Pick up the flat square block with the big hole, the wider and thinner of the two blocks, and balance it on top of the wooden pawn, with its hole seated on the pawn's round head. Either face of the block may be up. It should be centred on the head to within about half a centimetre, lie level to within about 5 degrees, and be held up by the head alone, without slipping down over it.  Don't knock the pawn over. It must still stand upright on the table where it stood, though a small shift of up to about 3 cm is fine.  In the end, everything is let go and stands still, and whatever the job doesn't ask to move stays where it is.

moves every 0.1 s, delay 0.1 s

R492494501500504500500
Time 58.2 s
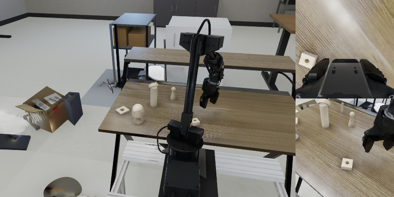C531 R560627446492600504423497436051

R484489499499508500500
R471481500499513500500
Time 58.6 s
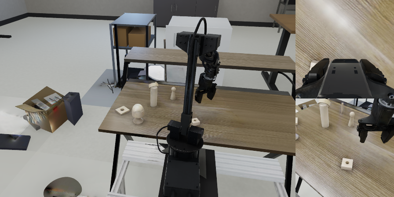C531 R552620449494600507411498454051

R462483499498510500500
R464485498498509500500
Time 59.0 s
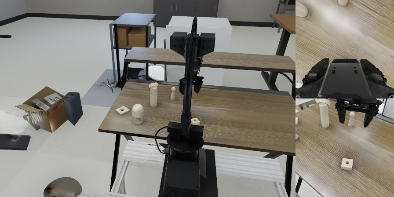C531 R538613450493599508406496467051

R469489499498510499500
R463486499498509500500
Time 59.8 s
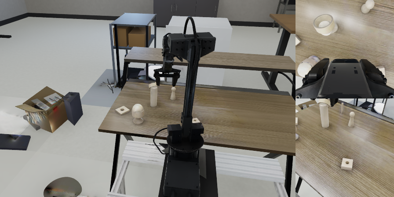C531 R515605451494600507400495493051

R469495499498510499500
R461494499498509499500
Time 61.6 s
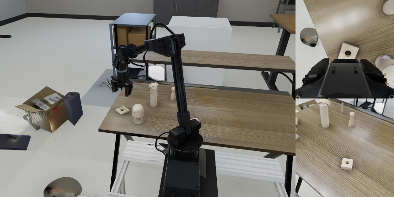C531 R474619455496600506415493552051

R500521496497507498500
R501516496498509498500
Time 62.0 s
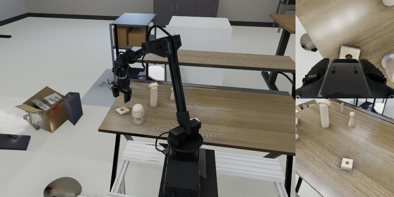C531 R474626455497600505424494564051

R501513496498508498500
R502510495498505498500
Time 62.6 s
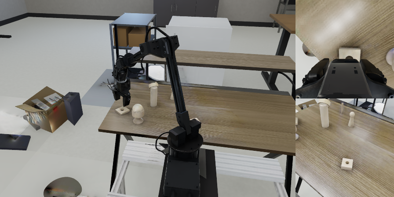C531 R474630455498600504433495574051

R502506497
R502505496
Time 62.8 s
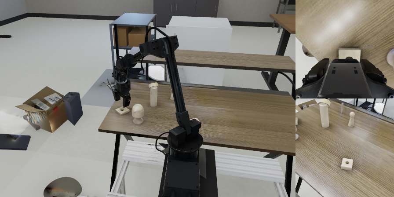C531 R474630455498600504433495574051

R502504496
R502504496
R501504497
R501504497
R502504496
R502504497
R502504497
R502504496
R501504497
R502504497
R502504496
R501504497
R501504497
R502504496
R502504496
R501504497
R501504497
R502504496
R502504496
R501504497
R501504497
R502504497
R502504496
R502505494
R501506494
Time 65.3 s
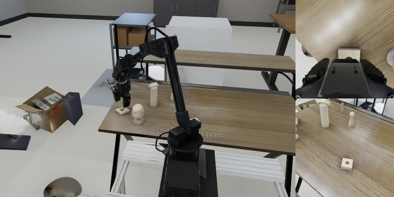C531 R474631454498600503433496574051

R501506495
R501507497
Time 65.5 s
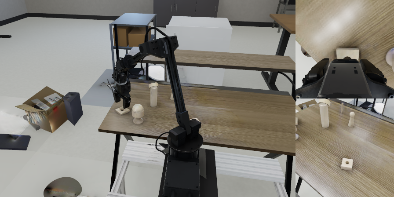C531 R474631454498600504433496574051

R501508497
R502508498
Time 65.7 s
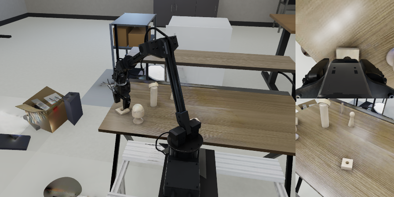C531 R474632454498600504433496574051

R502508498
R501509497
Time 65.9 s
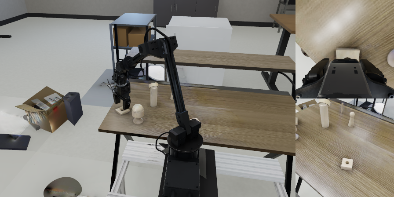C531 R474633454498600504433496574051

R501508497
R502507498
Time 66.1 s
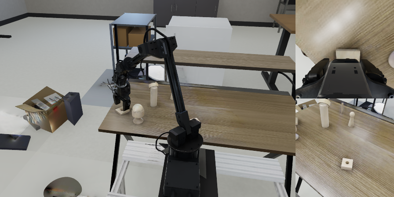C531 R474634454498600504433496574051

R502507498
R502507498
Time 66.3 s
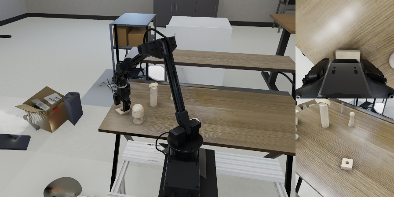C531 R474635454498600504433496574051

R501507497
R502507497
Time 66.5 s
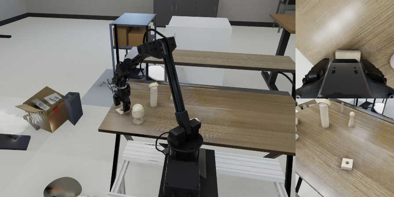C531 R474635454498600504433496574051

R502507498
R500500500500500500500
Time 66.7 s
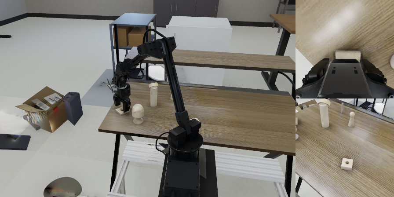C531 R474635454498600504433496574051

hold
R500502499
R500502499
R501499499
R501497499
R502493498
R503491497
R504493495
R504493495
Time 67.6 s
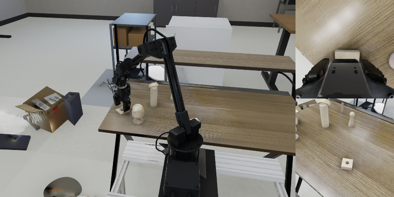C531 R474634454498600504433495574051

R503499496
R503503496
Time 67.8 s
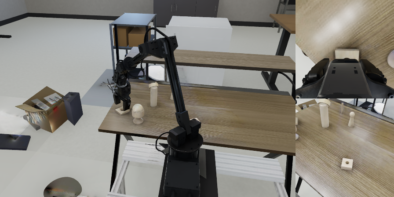C531 R474633453498600504433495574051

R502504497
R502504498
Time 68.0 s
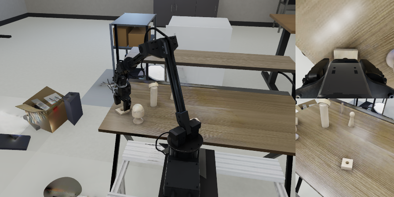C531 R475634453498600504433496574051

R502502498
R501501498
R501501498
R501501498
R501501498
R501501498
R501501498
hold
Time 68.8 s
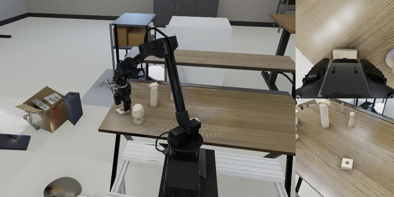C531 R475634453498600503433496574051

hold
hold
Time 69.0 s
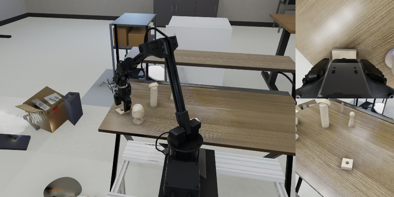C531 R475634452498600503433497574051

hold
R500502499
R501504498
R500505499
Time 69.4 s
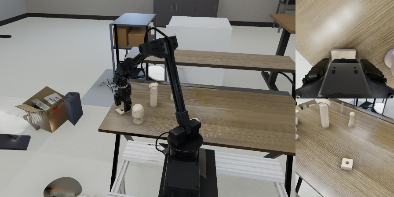C531 R475634452499600503433497574051

R499505500
R499505500
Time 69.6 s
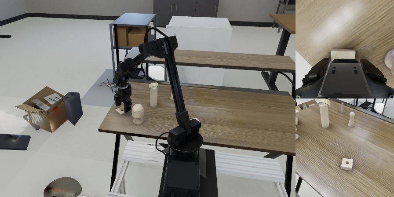C531 R475635452498600504433496574051

R500507500
R500507499
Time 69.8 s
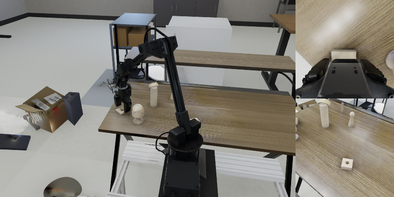C531 R475636452498600504433496574051

R500507499
R500506500
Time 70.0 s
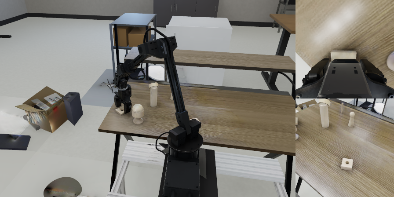C531 R475637452498600504433496574051

R499506500
R500506500
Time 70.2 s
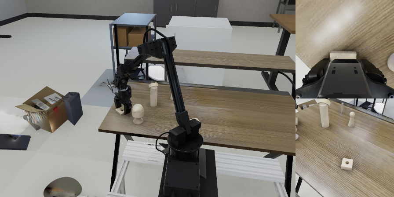C531 R475637452498600504433496574051

R500506499
R500506499
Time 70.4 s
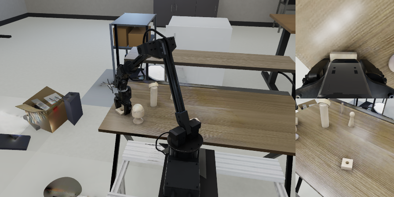C531 R475638452498600504433496574051

R500500500
R500500500
R501501499
hold
R500500500500500500480
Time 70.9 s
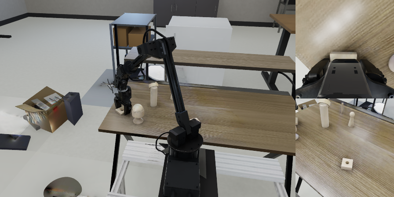C531 R475638452498600504433496574051

R501501499500500500480
R501501499500500500488
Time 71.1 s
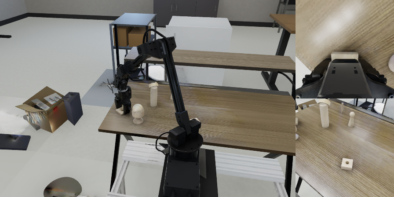C531 R475638452498600504433496574043

R500500500500500500488
R500501500500500500488
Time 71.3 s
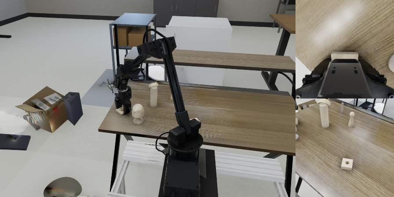C531 R475638452498600504433496574043

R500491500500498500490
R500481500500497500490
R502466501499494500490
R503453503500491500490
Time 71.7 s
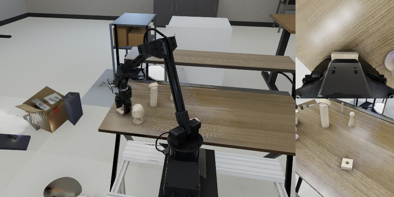C531 R476634450500600501430500571043

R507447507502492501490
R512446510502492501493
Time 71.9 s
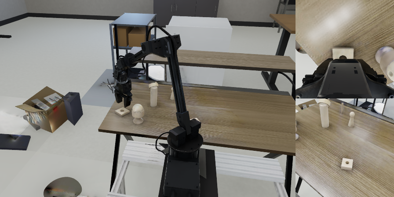C531 R476624451500600501425499566031

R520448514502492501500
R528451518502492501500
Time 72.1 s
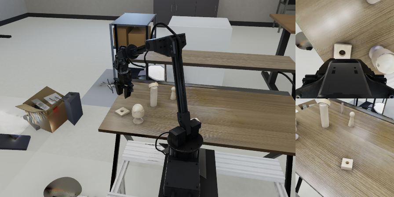C531 R479614452500600501420499560031

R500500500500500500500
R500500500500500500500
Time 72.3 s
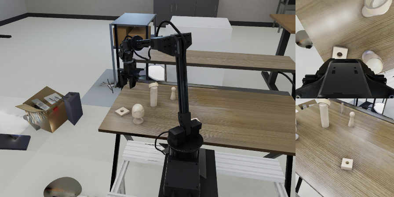C531 R482608456498600504421496561031

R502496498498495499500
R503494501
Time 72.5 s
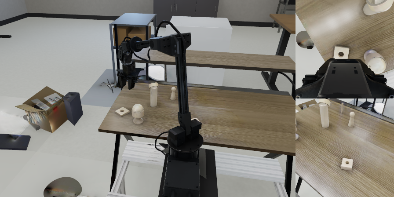C531 R481610453500600501418500557031

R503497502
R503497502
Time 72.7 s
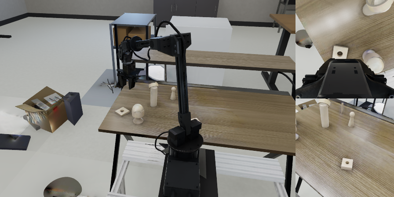C531 R481610453500600501418500557031

R503497502
R499505500501501500520
R495513498501503500520
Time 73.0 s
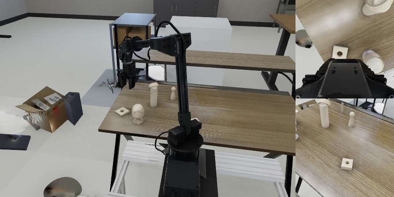C531 R481610453500600501418499557038

R491524495500504500512
R491530493500505500500
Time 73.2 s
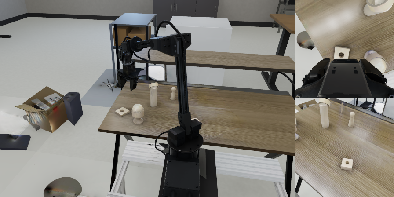C531 R480612454498600503421496561050

R493523494
R495519496499502499500
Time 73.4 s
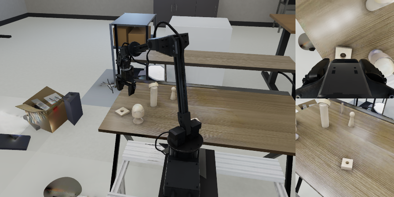C531 R478618452499600502422497562050

R495519498500503500500
R496521496499502499500
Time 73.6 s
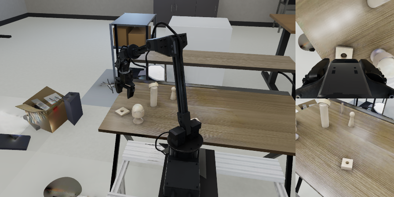C531 R477621452498600503423497564050

R497517497499502499500
R497514498500503500500
